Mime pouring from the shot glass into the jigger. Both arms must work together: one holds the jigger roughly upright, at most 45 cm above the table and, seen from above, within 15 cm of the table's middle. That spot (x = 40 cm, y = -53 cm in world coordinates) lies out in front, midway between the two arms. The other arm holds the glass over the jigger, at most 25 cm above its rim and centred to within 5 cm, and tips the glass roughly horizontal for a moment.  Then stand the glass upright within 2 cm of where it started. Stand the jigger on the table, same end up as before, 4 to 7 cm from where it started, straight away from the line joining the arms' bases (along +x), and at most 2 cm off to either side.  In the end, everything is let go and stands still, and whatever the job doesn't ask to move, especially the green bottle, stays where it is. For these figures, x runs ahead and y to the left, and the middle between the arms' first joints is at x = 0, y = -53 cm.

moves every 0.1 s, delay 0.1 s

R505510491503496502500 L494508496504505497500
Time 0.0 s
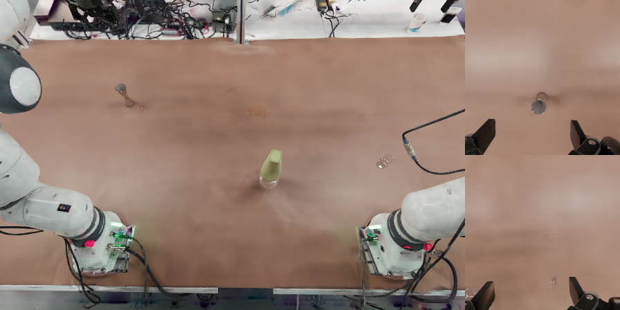C565 R640635424496600494600504500086e638588310 L381670454492600504600508497085e378595332

R510521482506493504500 L488517491508509494500
R511522478506492505500 L487517488508510493500
R513526466508491507500 L485517480508510491500
R511526460509490509500 L486513476509511491500
R511528457511489510500 L488511476510512491500
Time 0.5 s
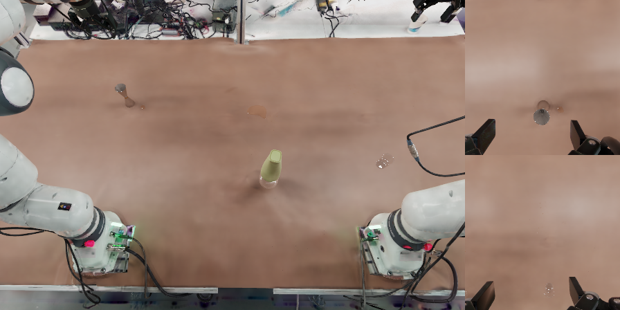C565 R644642422494600499600506508086e639587304 L376677455498599512599503488085e376593329

R510531455512488510500 L488512475511512491500
R510533454512488511500 L489513476511512491500
R509534455512488511500 L489514476511512491500
R504524465509491509500 L493508480508509493500
R503523466510491508500 L493508481508509493500
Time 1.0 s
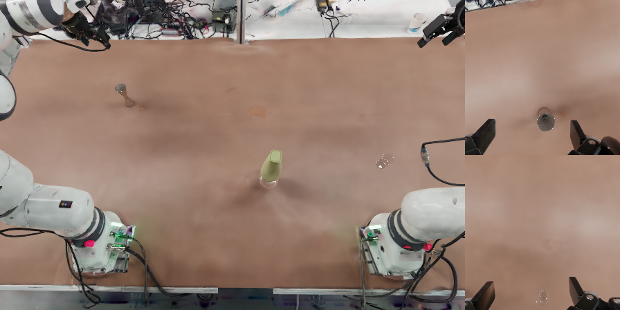C565 R652655408483598509596514524086e641585284 L370685450512597523596494472085e373590321

R503524468511490509500 L494508483509510493500
R505528466512489509500 L492510483511511492500
R504521471510492508500 L493507485508508494500
R504521470510492508500 L491508484508508494500
R503521469511490509500 L492507484509509493500
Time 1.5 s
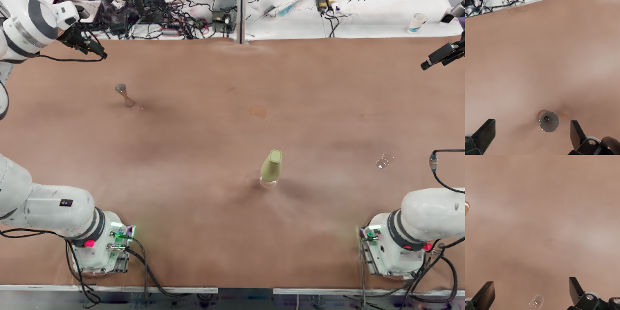C565 R656666399475596515591518537086e643586272 L367692447523593529592489461085e371589318

R505525467513489510500 L492509484511511492500
R502518473511492508500 L493506486509508494500
R502519473511492508500 L492507486509508495500
R501520472512491508500 L493508487510509494500
R502524470513489510500 L492510487511510493500
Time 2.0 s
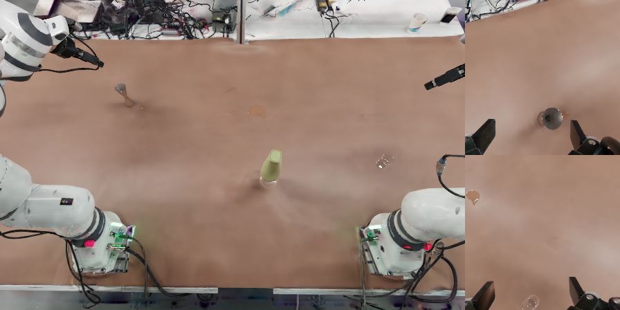C565 R660675390467592520585520548086e645588265 L363697443534588534586486450085e370589318

R500517476511492508500 L493508489508508495500
R500518476512492509500 L492511489508508494500
R499519477513491509500 L494512491509510493500
R500523474514489510500 L493517491510511492500
R498516480511492508500 L493515493507508494500
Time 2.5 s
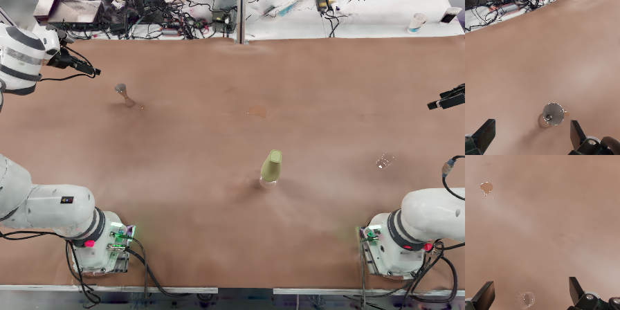C565 R664686381457587524577521560086e648590259 L360701440544581539578486439085e368589318

R497517481512492508500 L493516494507509494500
R496518482513491508500 L495516495508510493500
R498522480514490509500 L494518495510511491500
R496515486512493508500 L494514498508508493500
R497517486512493509500 L493515500508508493500
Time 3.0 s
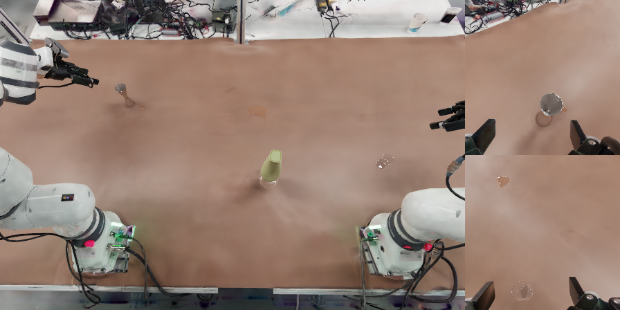C565 R668698369446579528566520572086e652592257 L357710435556573539568486428085e365592324

R498520486512491509500 L494515502509509493500
R500527483513489509500 L494517502511511492500
R499521488509492508500 L493514504509508493500
R499525487508492507500 L492516504509508493500
R500528485508490507500 L494517505510509493500
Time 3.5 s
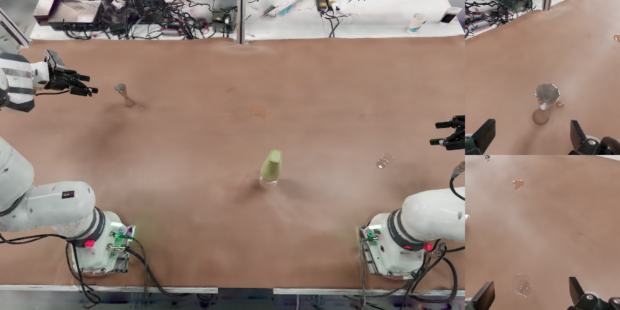C565 R670707363437571531558515580086e658594257 L356716432565566539560488421085e361595330

R502533482509488508500 L495520504511510492500
R502526487507491507500 L495515505509508493500
R505527488507491506500 L496518506509508493500
R506529489507490506500 L498518508510509493500
R505531488508489506500e536507538 L500519508510509492500
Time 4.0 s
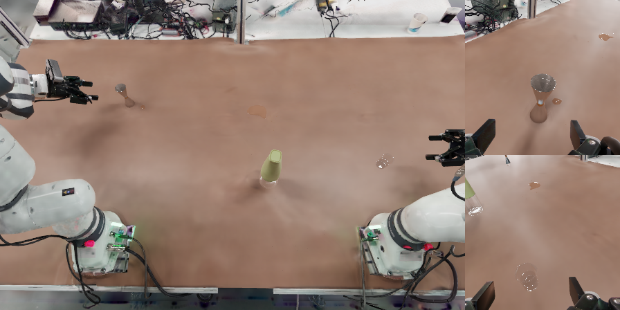C565 R670720355427562530545510589086e668594266 L355724431575556536548491413085e356602340

R504525492507491505500e532509526 L500516508509507493500
R501521496507492505500 L501515509508507493500
R498517498506493505500 L503511510508506494500
R496515499506493505500 L504508511507505494500
R495513502507493505500 L504506511507504495500
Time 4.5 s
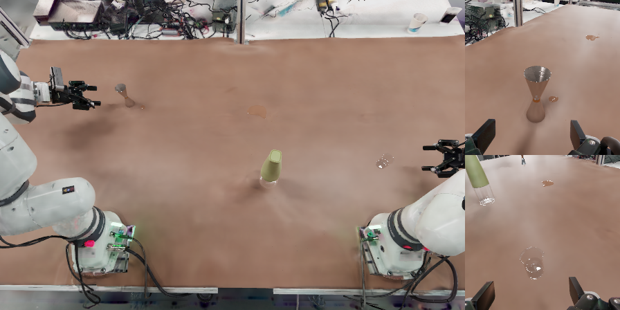C565 R671731350423558526536507593086e679597273 L355731431582548532539495408085e352609347

R495511505507495505500 L503504510506504495500
R495509507507496505500 L502503509506503496500
R496509508507497505500 L501502508505502496500
R497509507507497504500 L501501507505502496500
R497510507506497504500 L502501507505502496500
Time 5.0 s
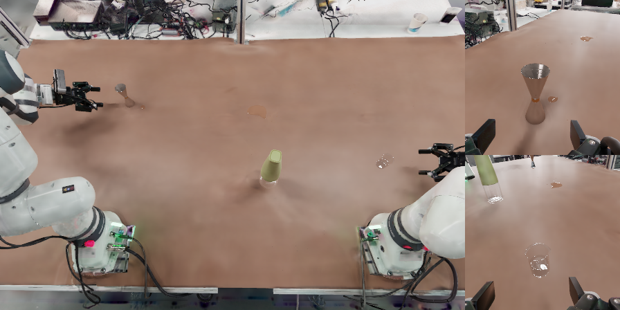C565 R669735349419553525532504595086e685602272 L356734431584545530535497406085e350613350

R497510507506496503500 L502501507505502496500
R498507508505497503500 L501500507504501497500
R499504508504498502500 L500498507504501497500
R499503508504499502500 L500497507503500497500
R500502507503499501500e512513489 L500496506503500497500
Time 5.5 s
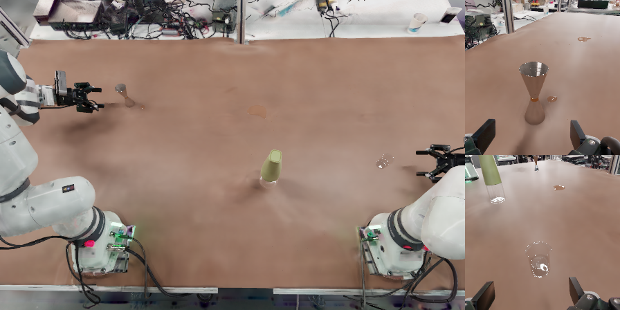C565 R669736349418551524530503595086e689605271 L357735432585543529533498406085e349615351

R499502506503499501500 L500496506503500498500
R499502506503499501500 L500497505503500498500
R499501507503500502500 L500498504
R499500506 L500499502
R500499504
